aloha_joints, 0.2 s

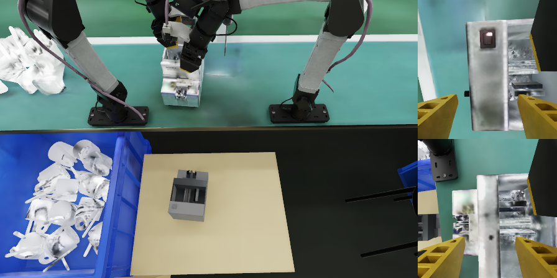R joints 73 92 76 -46 -5 -9, 104 69 164, 6 46 -88, 99 -13 0, 56. L joints -36 84 72 -68 18 61, 203 102 167, -4 -35 -94, -99 14 -1, 66. Camera -447 11 691, 46 -1 -89, -2 -100 0
[-0.627, 1.463, 1.255, -1.186, 0.316, 1.060, 0.70, 1.268, 1.605, 1.319, -0.806, -0.079, -0.156, 0.59]

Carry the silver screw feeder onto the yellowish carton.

[-0.664, 1.479, 1.181, -1.106, 0.312, 1.011, 0.70, 1.281, 1.657, 1.290, -0.738, -0.072, -0.145, 0.58]
